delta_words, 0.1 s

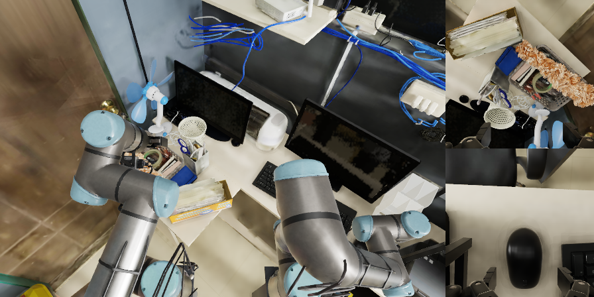R 596 1018 256, 6 100 8, -79 0 61, 76. L -230 662 468, 2 87 49, -100 1 1, 88. Camera 1086, 2 82 57, 100 -2 0

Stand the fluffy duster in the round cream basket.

R down 2 away 6 tipaway 1 cw 7 tipleft 1 open 1
